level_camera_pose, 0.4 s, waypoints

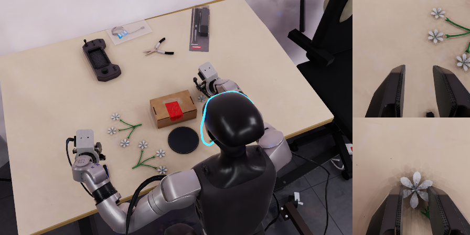R 98 1054 861, -46 66 60, 80 1 60, 22. L -266 976 550, -4 58 82, 100 -1 5, 27. Camera 1070, 0 83 56, 100 0 0
R525763465454566560580501560022 L434744387496558582600499505027

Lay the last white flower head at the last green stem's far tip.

R524764465454566559579501561012 L434744388496558582600499505027
